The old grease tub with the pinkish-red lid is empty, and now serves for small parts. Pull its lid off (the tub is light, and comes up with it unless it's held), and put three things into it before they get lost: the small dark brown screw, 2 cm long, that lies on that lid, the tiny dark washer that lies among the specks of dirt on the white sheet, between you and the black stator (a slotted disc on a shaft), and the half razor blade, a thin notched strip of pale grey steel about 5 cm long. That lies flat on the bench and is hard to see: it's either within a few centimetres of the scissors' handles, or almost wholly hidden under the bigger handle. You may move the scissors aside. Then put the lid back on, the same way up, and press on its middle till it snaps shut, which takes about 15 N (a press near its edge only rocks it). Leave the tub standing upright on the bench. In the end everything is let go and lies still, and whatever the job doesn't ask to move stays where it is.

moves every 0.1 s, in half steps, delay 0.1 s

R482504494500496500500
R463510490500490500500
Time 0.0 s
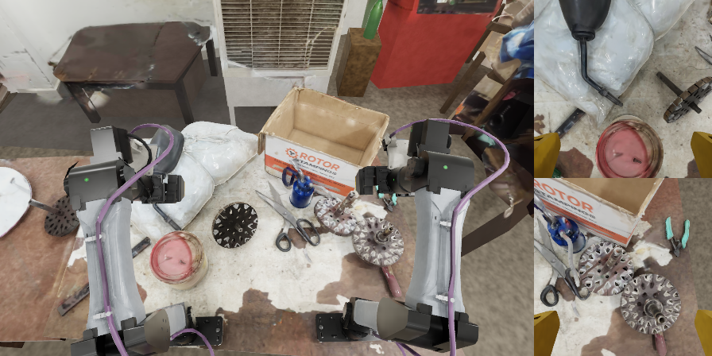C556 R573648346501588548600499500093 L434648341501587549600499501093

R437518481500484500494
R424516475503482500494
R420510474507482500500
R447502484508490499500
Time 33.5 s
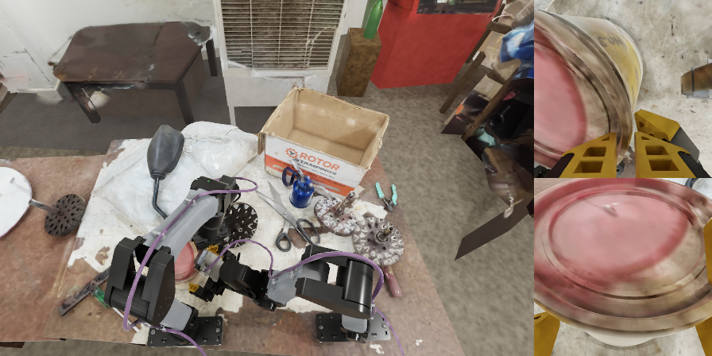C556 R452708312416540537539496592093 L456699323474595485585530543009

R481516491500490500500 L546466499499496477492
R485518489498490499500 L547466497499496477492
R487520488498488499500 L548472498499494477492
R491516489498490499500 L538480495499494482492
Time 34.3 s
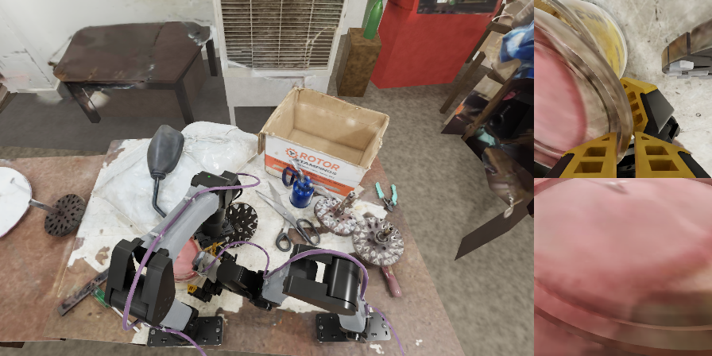C556 R450713312416541536538496592094 L461695322481597483586524544008

R494492491500492503500 L511486505505498496492
R493492492500492503500 L510486507505498496492
R495492494502494504500 L508486506505498496492
R495492494502494504500 L505490504
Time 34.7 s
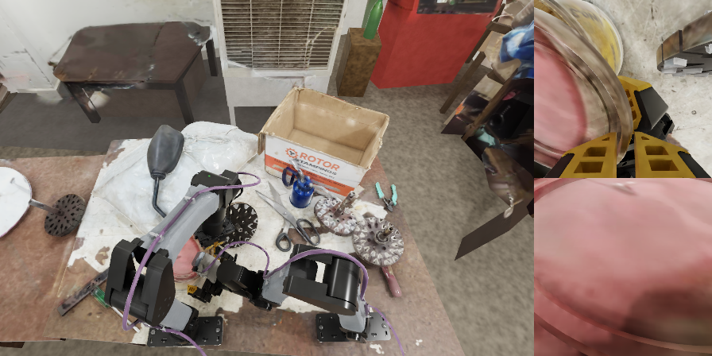C556 R450713312416541535537496593094 L461695323483597483587523545008

R497494498 L503494500
R498496499 L503496500
L500496500
R500496503 L500496500
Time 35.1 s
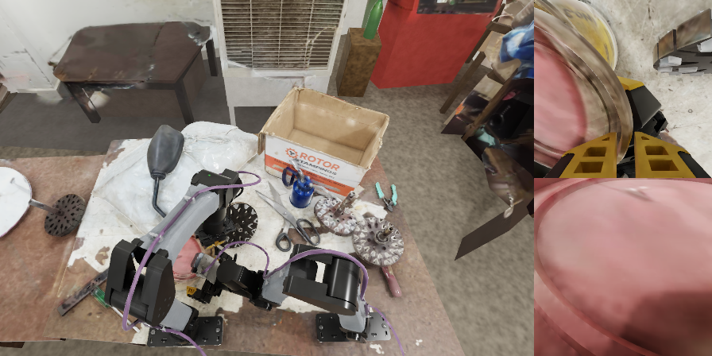C556 R449712311415540533534496594094 L462694323484597484586522545008

R502498504
hold
hold
hold
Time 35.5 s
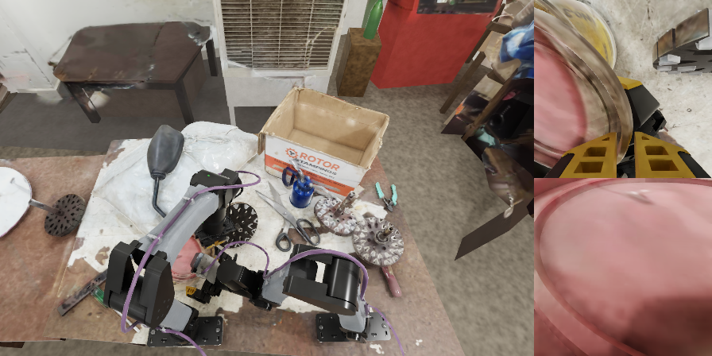C556 R449711311414539533534496594094 L462693323484597484586521545008

R503504500
R503504500
R503504500
R504504501
R504504501
R504504501
R503504500
R503504500
R504504501
R504500501 L498498503502500504492
R506498499 L495496504503500510492
R512488497499502502500 L492494504505500514492
R516480495499500504500 L489492505507500518492
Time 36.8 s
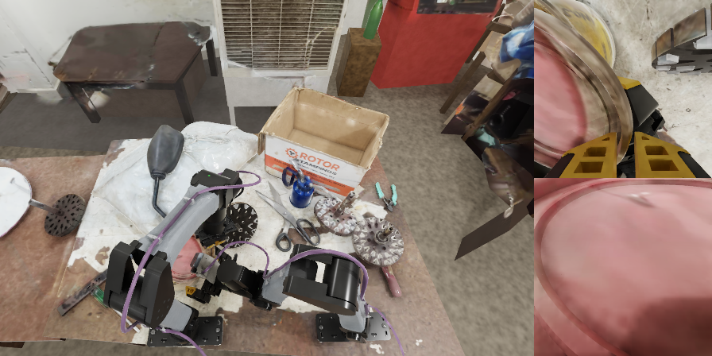C556 R449711311414539533534496594094 L463693323484598485586522546008

R530474490 L482490504507500518492
R539470487498500503500 L472486507507502518492
R546470484494498501500 L459478512510502517492
R543468485493498502500 L453472513511502515492
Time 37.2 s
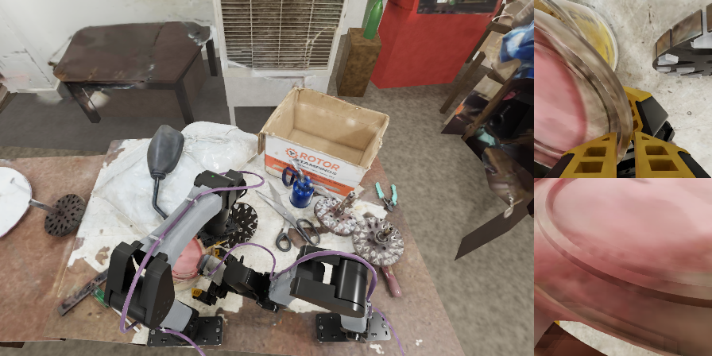C556 R454710309414539533534496594094 L462692323479597487585524546008

R546482484489500492494 L436468513512498514492
R551500488483504480494 L422466512512496514492
R551516490480506470487 L407472509511494515492
R555526493477508464490 L399476506509492514492
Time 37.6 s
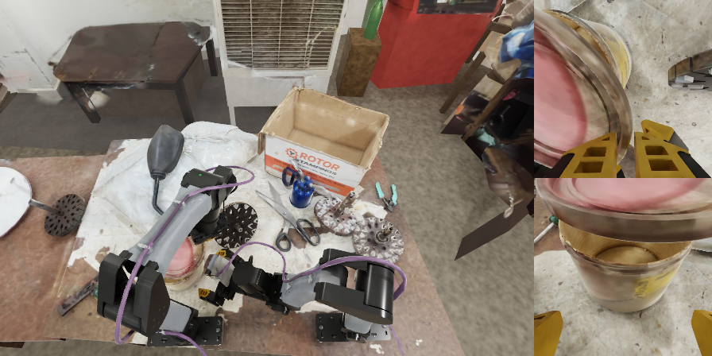C556 R459705307414541532534498594087 L455688325477597493583524551008

R551536495479508465494 L412482502508494513492
R551536498478510462490 L410488498506494512492
R550528499479512465490 L408492497506496512492
R542516501481512469495 L415498498503496512492
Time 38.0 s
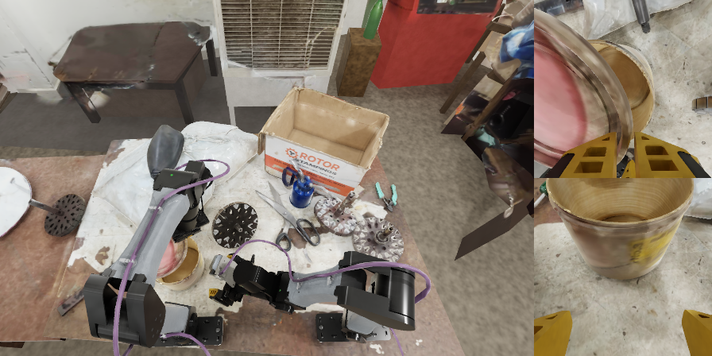C556 R466710306423556530536500593073 L442684325475597496578522559008

R538506503483512473491 L412504495502496511492
R538506503484510471491 L410508498500496510492
R542506503482512470494 L404508497501492508492
R543506502482512470490 L399508496503494510492
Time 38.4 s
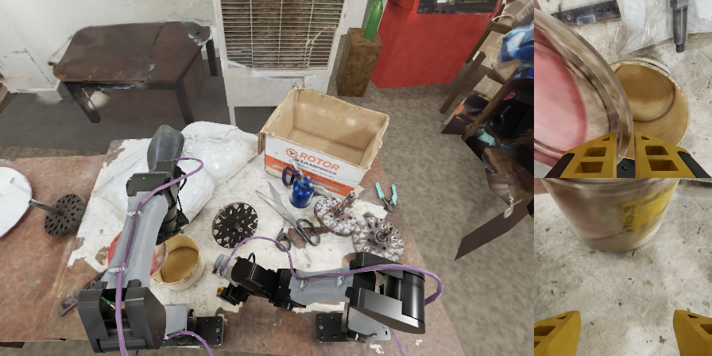C556 R472713306433569528539501592062 L428683322474596493571524566008

R544504500482512470490 L400510494503494510492
R544506500482512470495 L400510494503494510492
R547504500482512470491 L399512493503494510492
R547502500482510470491 L396512493501494508492
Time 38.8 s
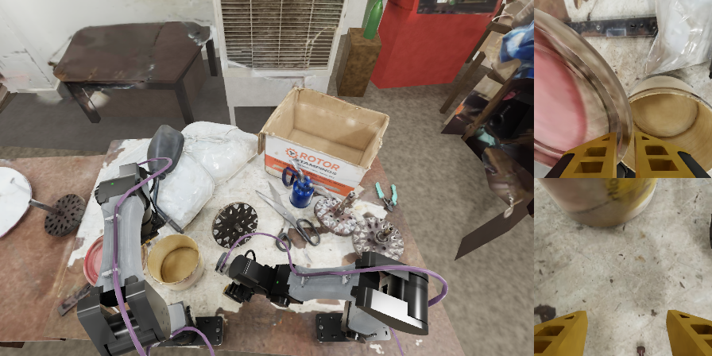C556 R477715306444579525543502590049 L415683319475596492565523572008

R547502497482510470495 L395512495501494508492
R540500497486510475500 L395514498500494507492
R534498495488508479500 L390510504501494508492
R532500496489508482500 L389506506503494510492
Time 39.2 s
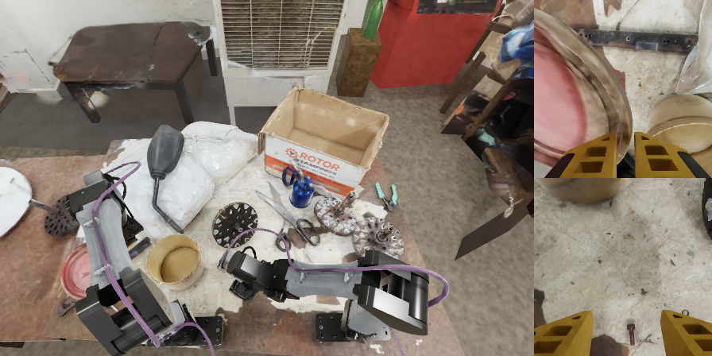C556 R480716306453585524546501589044 L403684315476596489560524576008

R524496498491506486500 L394506507504494508492
R518492499493506490500 L404508507504496508492
R514492498493504492500 L415508508504498508492
R511492498495504494500 L427508509504498508492
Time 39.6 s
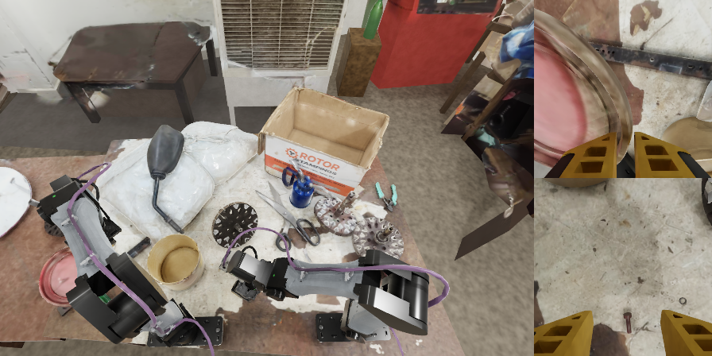C556 R483717306457587522547501588044 L391684313476596487555525580008

R511490498495504494500 L434508509504498508492
R510490500495504494500 L443508510504500508492
R510492500495504496500 L447508511504500505492
R510496497495504496500 L452508512504500505492
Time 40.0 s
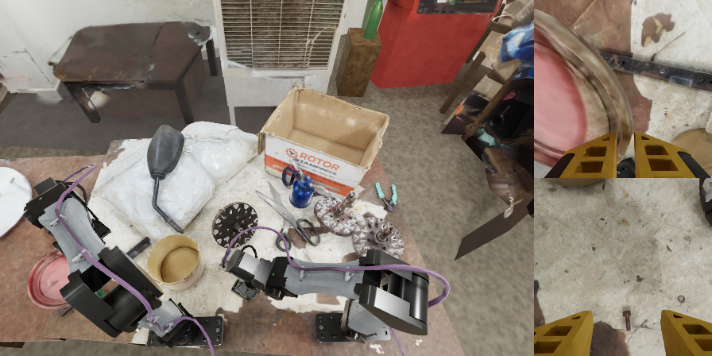C556 R483717306458588522548501588044 L385684312476596486553525581008

R509498494 L452508512504498505492
R505496496 L454510509504498505492
R498494499 L454510509504498505492
R496494499 L456510510504498505492
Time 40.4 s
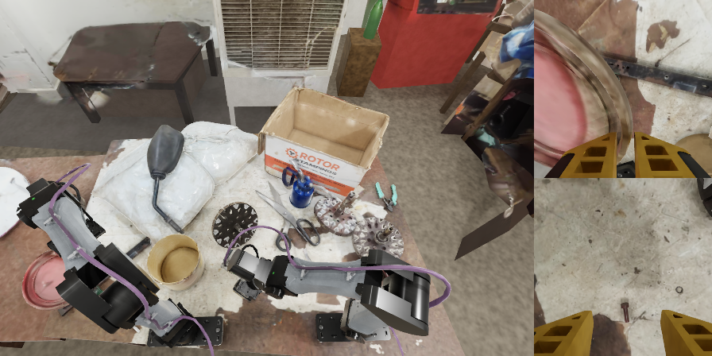C556 R484717306460589521549502587044 L382684311476596486552525582008

R496496502 L462510512504500505492
R497498500 L466510512504500505492
L469510512504502505492
L469510512505502506492
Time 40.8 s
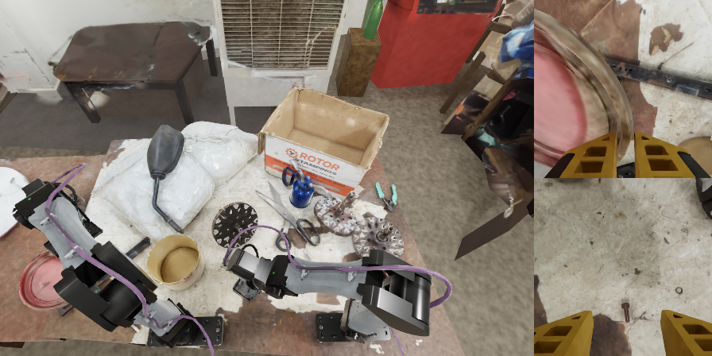C556 R484716306460589521549502587044 L380684311476596486551525582008

L469510512505500506492
L471510513504500505492
L475510511504500505492
L483506510
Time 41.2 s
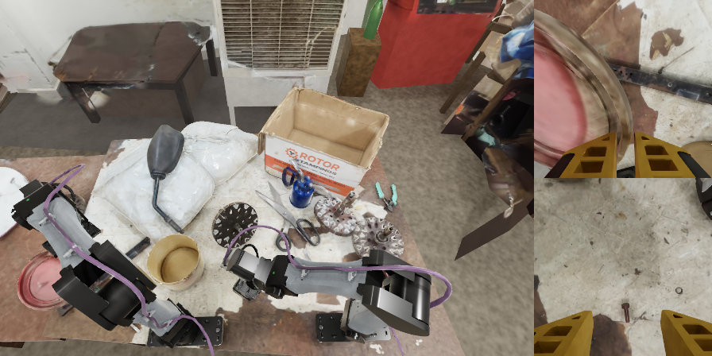C556 R484716306460589521549502587044 L379685312475596486551525582008

L488500506
L496500502
hold
hold
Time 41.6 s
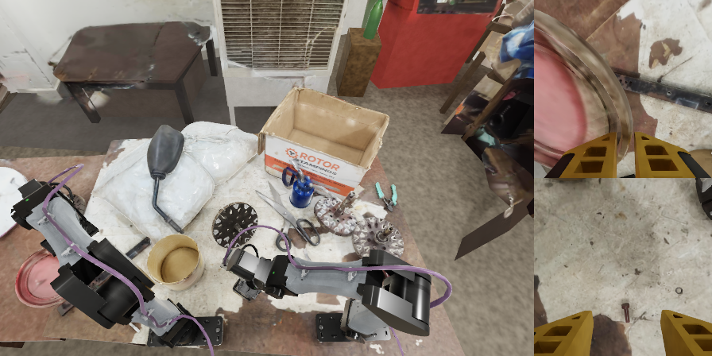C556 R484716306460589521549502587044 L376685313473596488551525583008

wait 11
R500506500501496498493
R501510498500492497493
R502516497499488494486
R502522497500484493489
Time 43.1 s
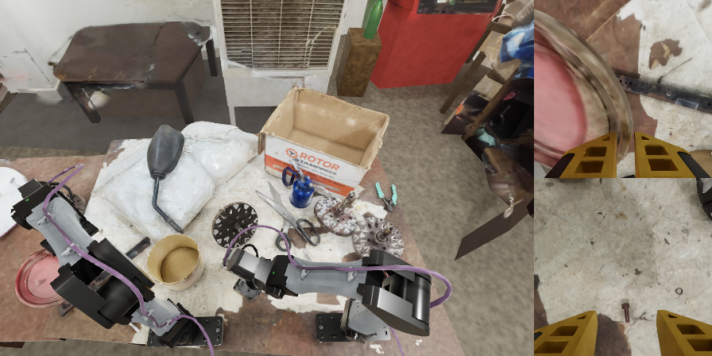C556 R484716305460589520548502588036 L376685313473596488551525583008

R504528498500484490494
R507532498498484489500
R508536499497484488500
R508536499497484488500
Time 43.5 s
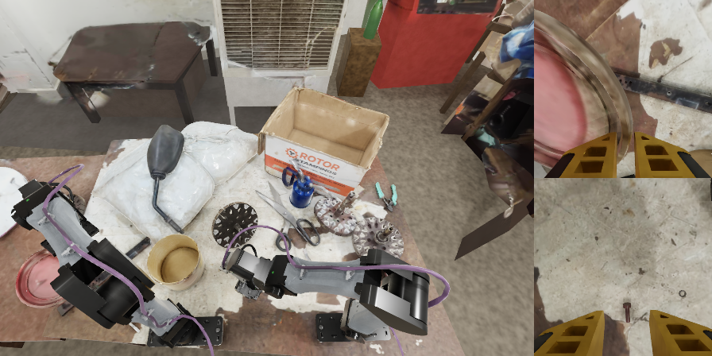C556 R484717305460590518542500591028 L377685313474596488551525583008

R506530499497488490500
R504526498498492493500
R504522498498496493500
R503520500496496495500
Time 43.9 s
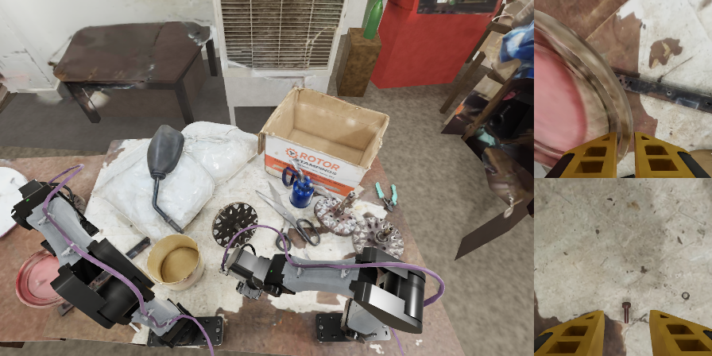C556 R485719305462591516538499593028 L377685313474596488551525583008

R504520501496498495500
R506520499496498495500
R506518499
R503510500
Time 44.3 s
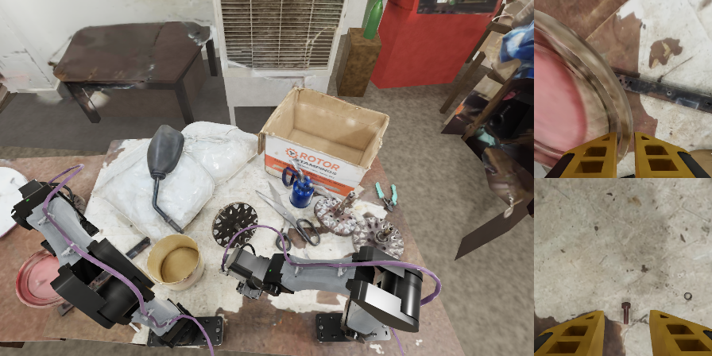C556 R485720305463592515537500593028 L377686313474596488551525583008

R502506501
hold
hold
hold
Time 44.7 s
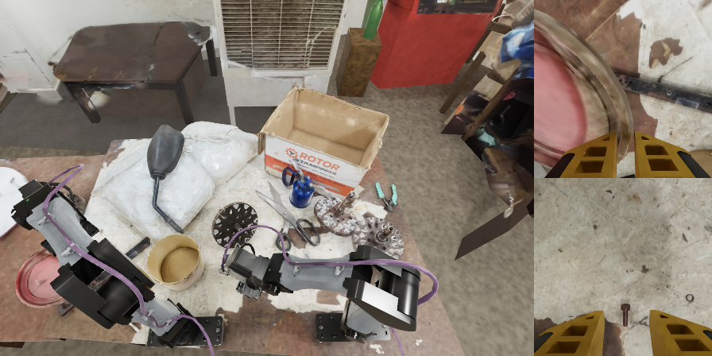C556 R485721305463592515537500593028 L377686313474596488551525583008

R502502497
R504502498
R504502498
R504502498
R504502498
R504502498
R504502498
R504502498
R504502498
R504502498
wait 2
R504502498
R505512496499500494500
R508518496498500493500
R508518496498500493500
R510520497499500492500
R510522497499500492500
